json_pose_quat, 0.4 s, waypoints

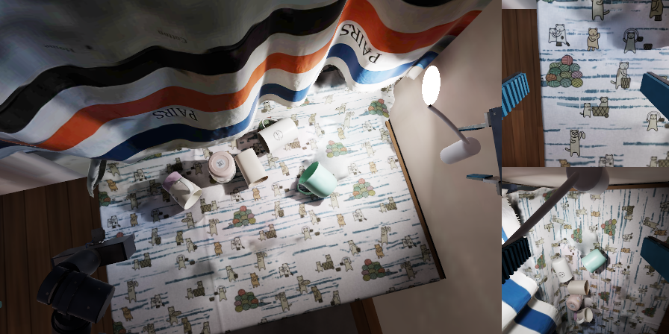R 380 -393 416, 29 0 -96, -96 1 -29, 91. L 395 434 137, 28 1 -96, 1 -100 -1, 92. Camera 298 76 1028, 24 -5 -97, -22 -98 0
{"right": {"position": [0.380, -0.393, 0.416], "rotation": [0.104, -0.697, 0.703, -0.102], "gripper": 0.091}, "left": {"position": [0.395, 0.434, 0.137], "rotation": [0.007, -0.990, -0.003, -0.140], "gripper": 0.092}}

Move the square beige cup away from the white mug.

{"right": {"position": [0.378, -0.393, 0.415]}, "left": {"position": [0.414, 0.393, 0.133], "rotation": [-0.016, -0.991, -0.005, -0.134]}}
